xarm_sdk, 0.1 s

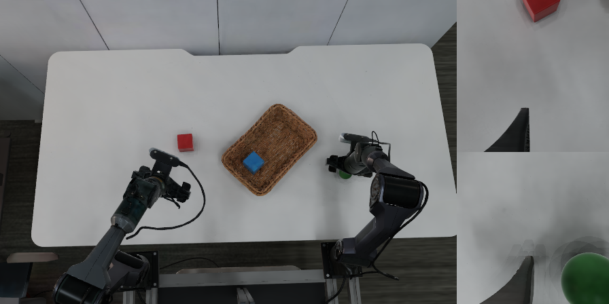R 269 -367 24, 0 1 -100, -22 -98 -1, 84. L 230 198 192, 29 -13 -95, -41 -91 -1, 98. Camera 5 36 1336, 26 -1 -97, -6 -100 0
right.set_servo_cartesian([268.7, -367.2, 24.0, -179.7, 0.3, -12.5])
right.set_gripper_position(723)
left.set_servo_cartesian([230.4, 198.0, 191.5, -179.7, -18.5, -24.5])
left.set_gripper_position(843)

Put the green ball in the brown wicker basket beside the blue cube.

right.set_servo_cartesian([262.1, -365.8, 21.1, -179.8, 1.2, -12.3])
right.set_gripper_position(482)
left.set_servo_cartesian([230.5, 198.0, 191.5, -179.7, -18.5, -24.5])
left.set_gripper_position(850)
